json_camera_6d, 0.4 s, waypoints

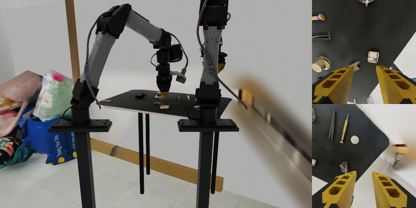R 277 -156 1128, 7 88 48, 96 -18 19, 34. L 46 -56 1097, 9 93 34, -11 35 -93, 48. Camera 312, 0 -96 -27
{"right": {"position": [0.277, -0.156, 1.128], "rotation": [-0.254, -0.445, 0.859, 0.965, -0.180, 0.192], "gripper": 0.034}, "left": {"position": [0.046, -0.056, 1.097], "rotation": [0.990, -0.051, -0.133, -0.106, 0.353, -0.930], "gripper": 0.048}}

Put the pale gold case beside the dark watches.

{"right": {"position": [0.277, -0.156, 1.128], "rotation": [-0.254, -0.446, 0.858, 0.965, -0.180, 0.192], "gripper": 0.034}, "left": {"position": [0.042, -0.041, 1.083], "rotation": [0.984, 0.003, -0.177, -0.169, 0.314, -0.934], "gripper": 0.048}}
